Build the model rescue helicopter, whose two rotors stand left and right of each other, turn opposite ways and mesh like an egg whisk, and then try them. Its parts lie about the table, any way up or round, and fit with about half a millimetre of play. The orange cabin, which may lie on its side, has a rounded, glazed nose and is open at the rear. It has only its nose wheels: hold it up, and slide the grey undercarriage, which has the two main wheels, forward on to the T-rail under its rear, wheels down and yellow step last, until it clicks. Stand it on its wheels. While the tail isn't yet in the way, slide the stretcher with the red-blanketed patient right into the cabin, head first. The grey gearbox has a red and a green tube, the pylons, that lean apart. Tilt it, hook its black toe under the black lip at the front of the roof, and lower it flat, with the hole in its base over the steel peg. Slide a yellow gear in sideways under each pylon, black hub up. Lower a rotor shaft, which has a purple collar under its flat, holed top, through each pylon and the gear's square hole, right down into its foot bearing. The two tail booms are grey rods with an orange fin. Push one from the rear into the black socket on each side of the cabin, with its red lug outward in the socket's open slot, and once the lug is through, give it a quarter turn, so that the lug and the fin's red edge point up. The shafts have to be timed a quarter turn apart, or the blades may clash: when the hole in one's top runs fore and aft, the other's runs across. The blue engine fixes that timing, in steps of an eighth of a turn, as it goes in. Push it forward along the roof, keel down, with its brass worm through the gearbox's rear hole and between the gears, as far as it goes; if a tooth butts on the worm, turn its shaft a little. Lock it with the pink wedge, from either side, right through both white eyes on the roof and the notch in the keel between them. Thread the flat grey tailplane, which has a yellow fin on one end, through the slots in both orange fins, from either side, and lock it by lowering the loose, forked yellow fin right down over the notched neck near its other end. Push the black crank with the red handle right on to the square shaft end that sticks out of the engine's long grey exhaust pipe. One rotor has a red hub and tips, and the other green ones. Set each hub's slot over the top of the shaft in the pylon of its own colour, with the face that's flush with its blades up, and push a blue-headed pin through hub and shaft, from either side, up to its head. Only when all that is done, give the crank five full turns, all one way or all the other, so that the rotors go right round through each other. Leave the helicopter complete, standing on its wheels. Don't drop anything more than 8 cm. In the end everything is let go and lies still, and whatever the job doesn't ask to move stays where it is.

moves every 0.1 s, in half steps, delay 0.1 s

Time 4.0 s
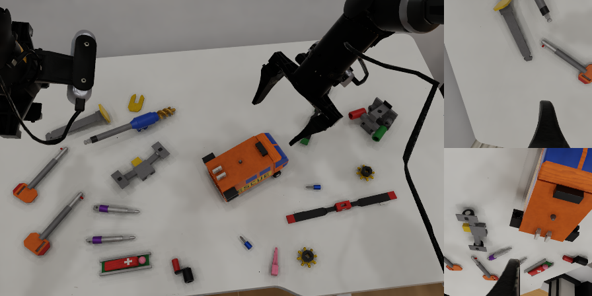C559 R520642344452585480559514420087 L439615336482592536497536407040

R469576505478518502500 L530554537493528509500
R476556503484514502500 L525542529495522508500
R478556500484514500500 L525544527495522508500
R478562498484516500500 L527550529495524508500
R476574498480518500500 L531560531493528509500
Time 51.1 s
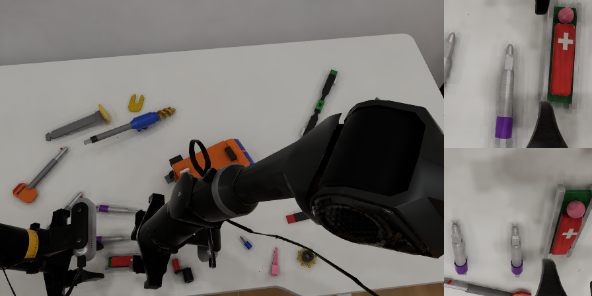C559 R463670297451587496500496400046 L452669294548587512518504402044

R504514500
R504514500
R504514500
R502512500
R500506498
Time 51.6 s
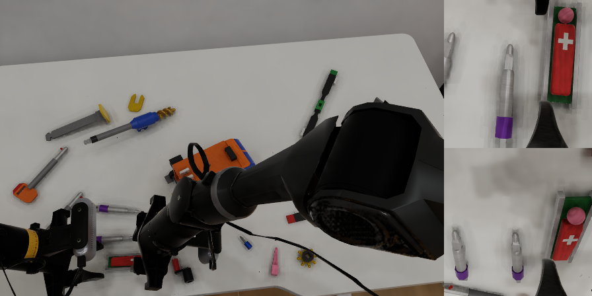C559 R464672297452588497499496400046 L452669294548587512518504402044

hold
hold
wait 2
R488514501
R480526502500498502500
R480526502
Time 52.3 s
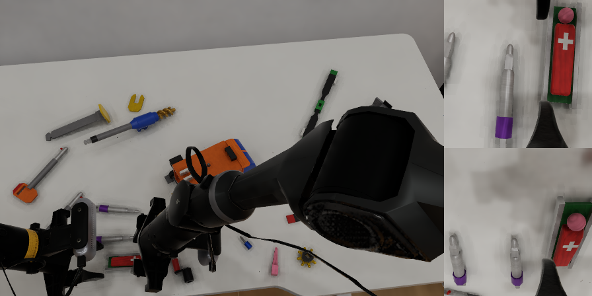C559 R463675297452588497499497400046 L452669294548587512518504402044

R482522502
R482518500
R480514500
R482512500
R486508501
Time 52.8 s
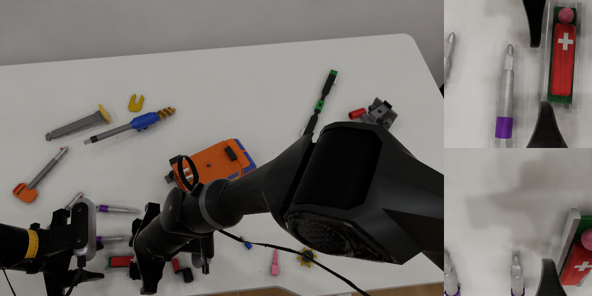C559 R460679297452588497500497400046 L452669294548587512518504402044

R488510501
R488510503
R488512503
R490506501
R494500501
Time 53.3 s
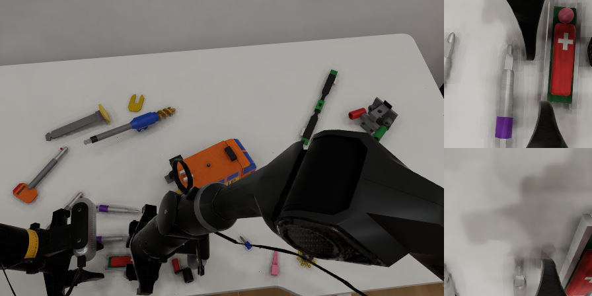C559 R458682298452588497500497400046 L452669294548587512518504402044

R494498499
R496498500
R496498500
R496498500
R496498500
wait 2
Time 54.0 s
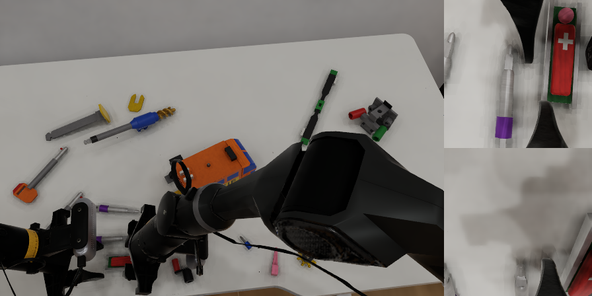C559 R458681298452588498500497400046 L452669294548587512518504402044

hold
hold
R500500500500500500472
R500500500500500500472
R500500500500500500485
R500500500500500500491
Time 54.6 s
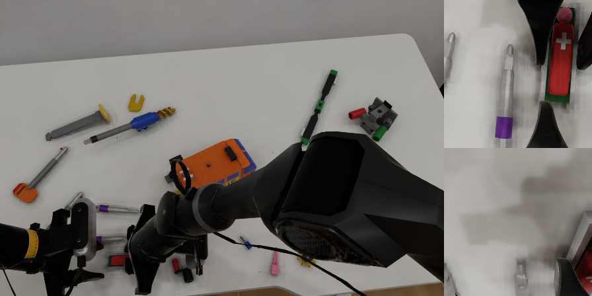C559 R458681298452587498500497400027 L452669294548587512518504402044

R500500500500500500491
R500500500500500500491
R500482500
R500464498
R500448498
R500436498
R500452496
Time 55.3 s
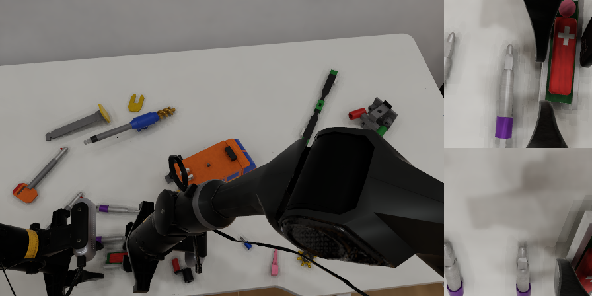C559 R457676299451587499499498400027 L452669294548587512518504402044

R503474494
R505490492
R505492492
R505492492
R503490494
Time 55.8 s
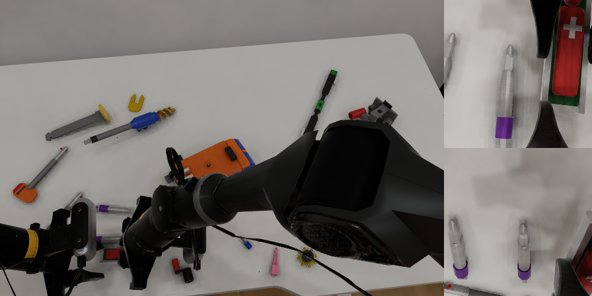C559 R458673298452588498499498400027 L452669294548587512518504402044

R500492496
R500494498
R500496500
hold
hold
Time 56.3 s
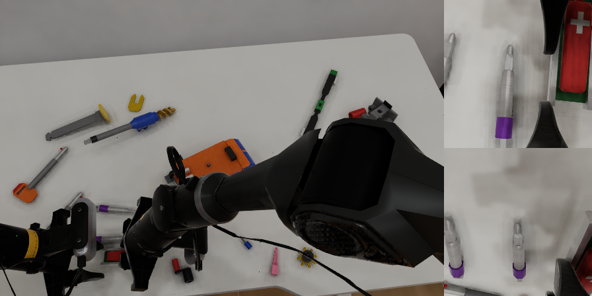C559 R458673297452588497500497400027 L452669294548587512518504402044

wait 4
R527496507498494498490 L524488500499496492500
R557492512494490495490 L546474503500494484500
R551496509494490495490 L544476503500494484500
R563498511492492495490 L550468503498494480500
R574498506492490495490 L556464502496494477500
R581496498490486495490 L562460500497494476500
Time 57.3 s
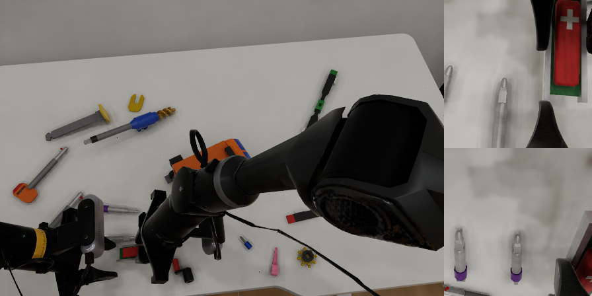C559 R468670298454589491507494400027 L460665294557581512522500402044

R559498498492490497490 L548468499498496482500
R549496497492492499490 L539472496498498484500
R545494495494494501490 L532474497497498486500
R541494490494494501490 L532476499497498486500
R537498492494494501490 L530478499497498488500
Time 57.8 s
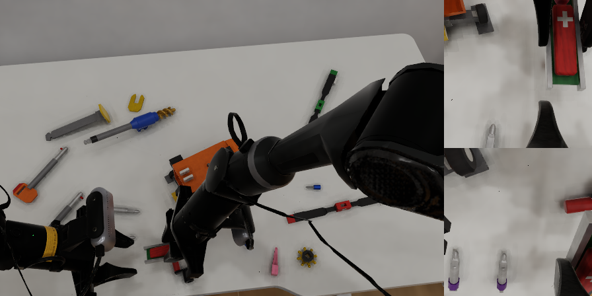C559 R479667297455588484514489402027 L468659293566574512524494403044

R531500495494496499490 L524480497499500490500
R526500497494496499490 L520482498499500492500
R524500497 L518484498499500492500
R525502495 L518484498499500492500
R525504495496498500490 L518484498501500492500
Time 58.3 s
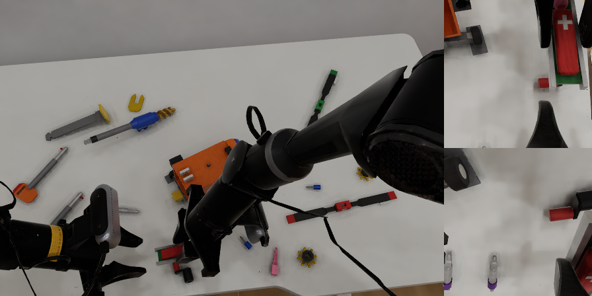C559 R483665297455587481517488402027 L471656293570571511524492403044

R523504494494498499490 L516486498501500492500
R516504498 L512490499
R510504497 L508492503
R508506497 L506494503
R506508497 L504494502
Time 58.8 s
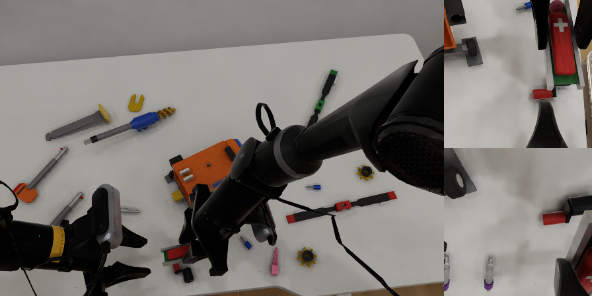C559 R485665296455587480518487403027 L473655292571569511524491403044

R508508497 L504496502
R508508497 L504496502
R506508497 L504496502
R504508498 L502496502
R504506498
R504506498
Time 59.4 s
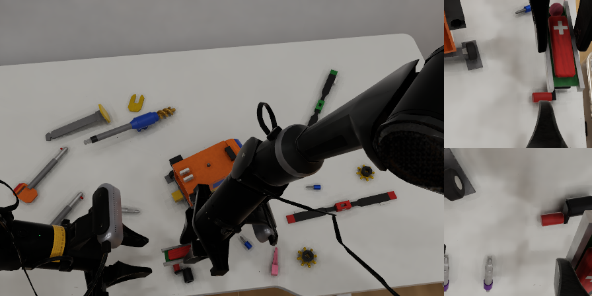C559 R485665296455587479517486403027 L473655293572569511523491403044

R502506498
R502504498
hold
hold
hold
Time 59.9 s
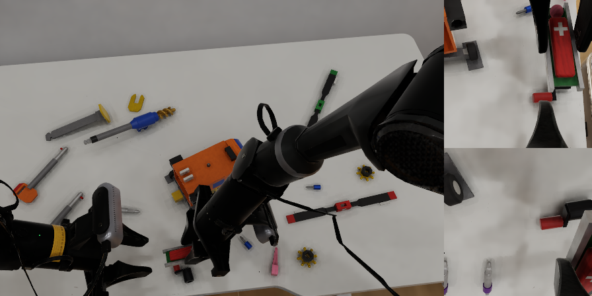C559 R486665296455587479517485403027 L473655293572569511523491403044

L512512503498498502500
L523522506498496504500
L523524508498496504500
L519526510
L517526510
L515524510
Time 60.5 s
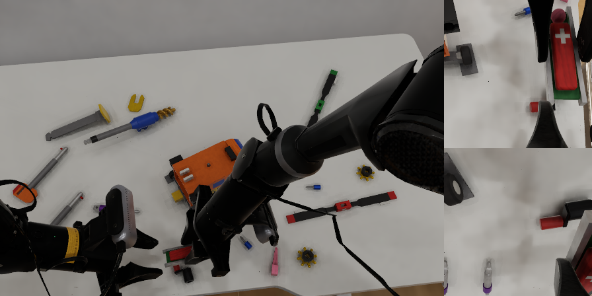C559 R486665296455587479517485403027 L478658293571570511525489404044

L513522507
L511516507
L511516507
L511518507
L511518507
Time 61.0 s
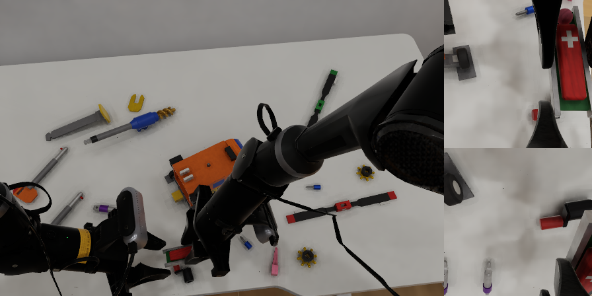C559 R486665296455587479517485403027 L480660293570570511525489404044

L507516507
L503512506
L501508506
L502508504
L502508504
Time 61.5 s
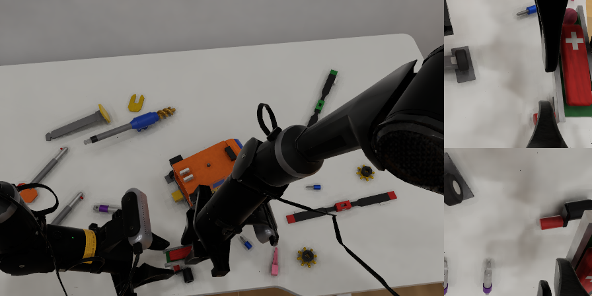C559 R486665296455587479517485403027 L481661293570570511525489404044

L500506504
L500504502
hold
hold
hold
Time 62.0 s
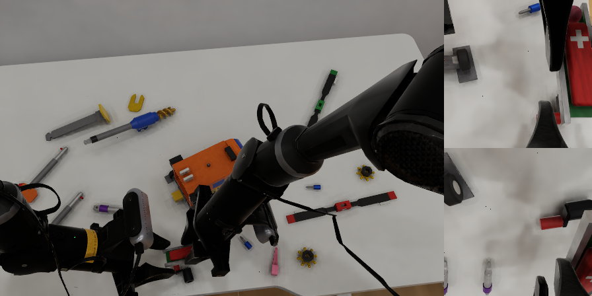C559 R486665296455587479517485403027 L481662294570570511525490404044

hold
L500500500500500500473
L500500500500500500473
L500500500500500500486
L500500500500500500490
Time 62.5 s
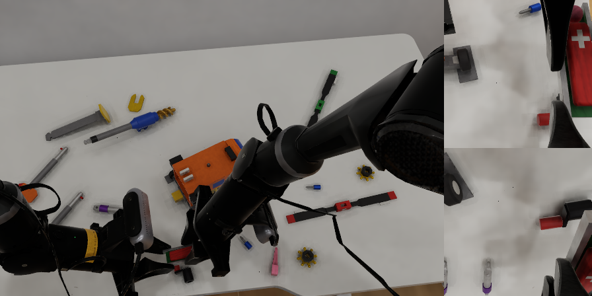C559 R486665296455587479518485403027 L481662294570570511525490404028

L500500500500500500490
L500500500500500500490
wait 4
R500500500500500500514
R500500500500500500511
R500500500500500500506
hold
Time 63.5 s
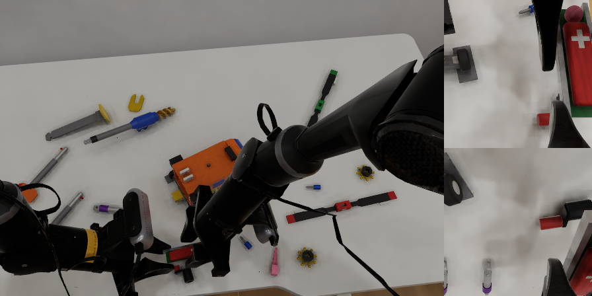C559 R486665296455587479518485403038 L481662294570570511525490404028

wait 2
R508486503
R517472508
R523458510
R525452513
R517464510
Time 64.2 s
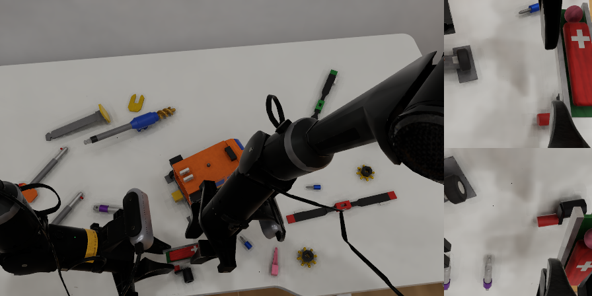C559 R489660298455587479518485403038 L481662294570570511525490404028

R508480503
R502492500
R500494500
R500494500
R500494500
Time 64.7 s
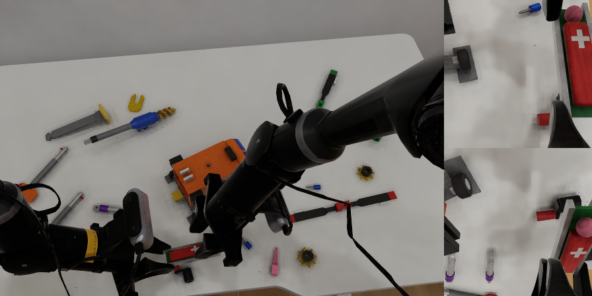C559 R490659298455587479518485403038 L481662294570570511525490404028

R500496500
hold
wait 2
R511492527506496501500 L478506520502492500490
R523486553512490499500 L457514542506484503490
R521486548512492499500 L460512538506484503490
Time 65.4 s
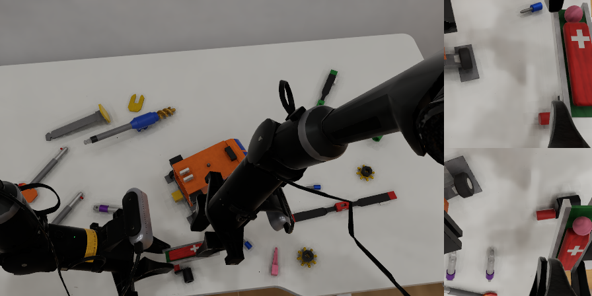C559 R493657302456588480520488403038 L478663297569571515530491405028

R524492557514490497509 L455514542506484503490
R529500565515490495509 L449516545508482503490
R537504574517486494505 L440520550510480503490
R530504557513490495500 L456514538508484501490
R535508554511490493506 L458514538508484501490
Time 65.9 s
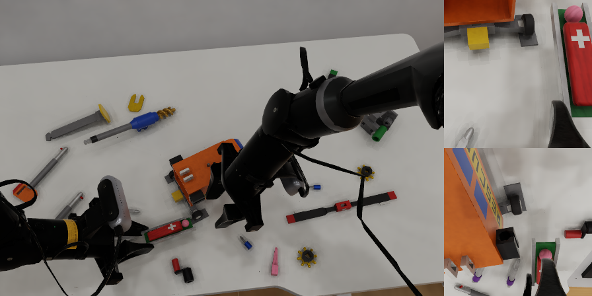C559 R499656314460590485526496404046 L468667306565571527541496409028

R540512556511490491506 L453516543508482503490
R547514565513488489500 L445520549508480505490
R537514552511492491500 L458514538506484503490
R539514550511492491505 L485508531504490502490
R545514555511492489505 L507504527502494500490
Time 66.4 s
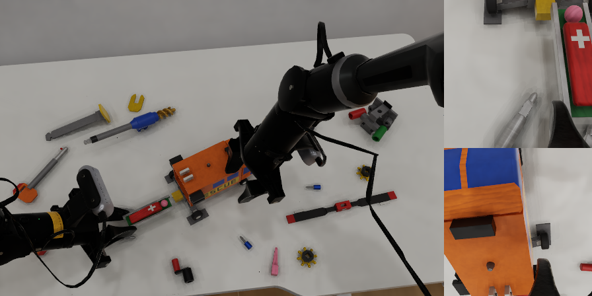C559 R508657325466594490532502405055 L461670314560571537551501414028

R554514564511490487500 L521504526502496500490
R541512551509492489500 L518504520
R545512549509492489505 L509502511
R551514552511492489505 L502502502
R558514558511492487500
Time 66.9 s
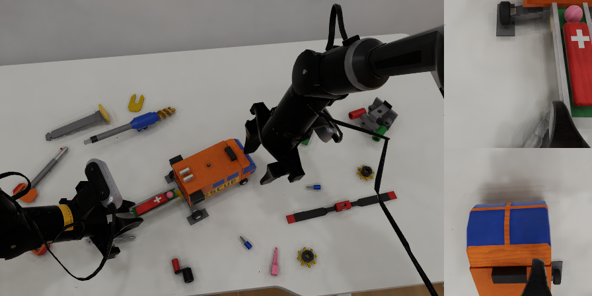C559 R517659334473596494537505407060 L463670317560570538551503414028

R545512547509494489500
R545510547509494489505
R553510548509492487505
R563512555510492485500
R550510543507494489500
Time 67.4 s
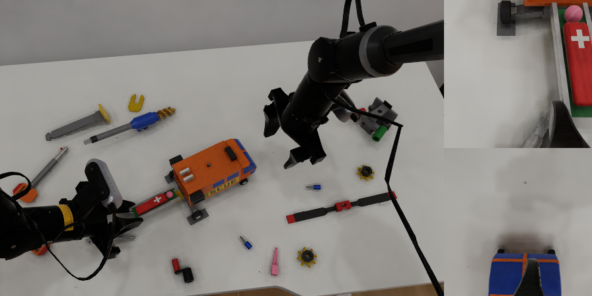C559 R530660345482598500542508409064 L463670317560570538552502415028

R550510543507494489505
R556510544509494487505
R567510551510492483500
R552508542507494487500
R554508540507494487500
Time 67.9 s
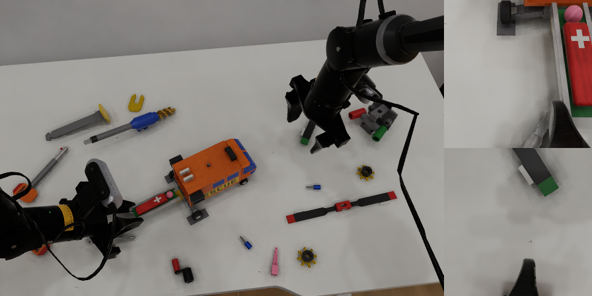C559 R541661353491599504545508411069 L463670317560570538552502415028

R558508542507496487500
R569508547510494483500
R554508538507496487500
R557506536507496487506
R562506539505496486506
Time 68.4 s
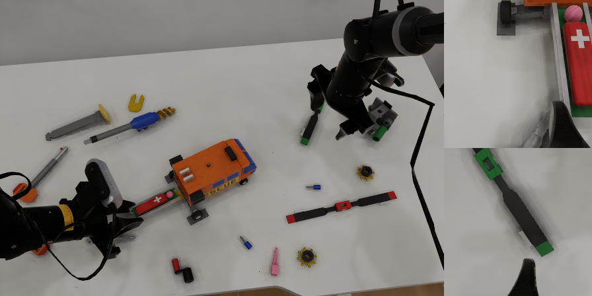C559 R553661359500600508548508413072 L463670317560570538552502415028

R574506544508494483500
R555506534505496486500
R557506534505496486500
R563504535506496485500
R570504538506496483500
